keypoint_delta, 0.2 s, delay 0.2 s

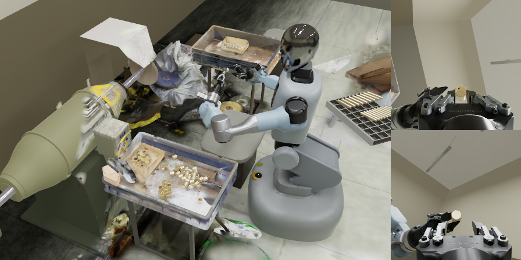R 218 1318 2126, -65 -50 -58, -44 -37 82, 48. L 180 1295 2087, 37 -34 87, 6 -92 -39, 21. Camera 1629, 0 64 77, 100 0 0

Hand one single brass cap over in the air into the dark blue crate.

R500500500498499504502502496 L498498503502511503503491495
